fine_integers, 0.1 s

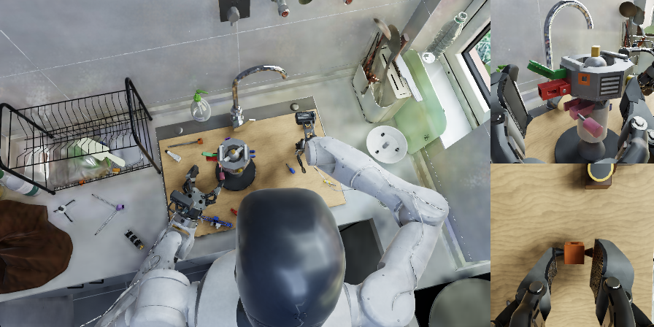R 541 -159 44, 49 6 -87, 13 -99 0, 33. L 367 175 213, 83 -44 35, -47 -88 0, 88. Camera 50 48 1243, 32 1 -95, 1 -100 -1
54092,-15910,4435,-29982,-1881,-7914,3282,36687,17530,21283,15486,-3926,22289,8765

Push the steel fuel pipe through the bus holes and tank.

54319,-16029,6489,-29941,-1827,-8028,0,36687,17531,21285,15474,-3919,22286,8743
